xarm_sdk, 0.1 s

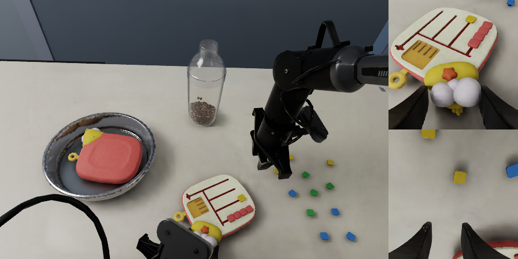R 349 -152 49, 6 4 -100, -98 -19 -6, 28. L 171 -22 25, 73 -42 -54, -50 -87 0, 52. Camera 0 7 509, 68 -2 -73, 3 -100 4
right.set_servo_cartesian([348.6, -152.2, 49.0, -176.4, 1.6, -79.0])
right.set_gripper_position(239)
left.set_servo_cartesian([170.6, -21.6, 24.8, -179.9, -57.6, -30.1])
left.set_gripper_position(442)

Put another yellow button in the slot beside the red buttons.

right.set_servo_cartesian([345.0, -182.7, 41.7, -179.2, 0.7, -80.5])
right.set_gripper_position(245)
left.set_servo_cartesian([171.9, -18.8, 24.6, -179.9, -57.6, -29.7])
left.set_gripper_position(135)
